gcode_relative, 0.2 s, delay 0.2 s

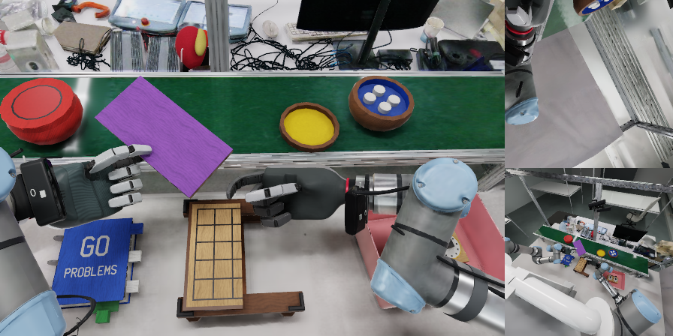R 457 -46 103, -14 81 57, 45 56 -70, 45, tips -35 101 204, -32 160 205, -24 122 123, -45 121 109, -64 116 91. L 551 122 120, 70 -68 22, 28 -3 -96, 13, tips 40 115 192, 37 144 194, 26 121 120, 47 120 105, 66 113 87. Camera 194 -24 623, 52 -8 -85, -7 -100 5

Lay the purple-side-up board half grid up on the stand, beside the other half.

T1 G91 G1 X0.0 Y0.0 Z0.0 A0.0 B0.0 C0.0 S54.2
T1 M100 (thumb) 0.1 -0.9 0.4
T2 G91 G1 X-10.6 Y-4.0 Z19.5 A3.1 B-11.9 C-13.1 S0.0
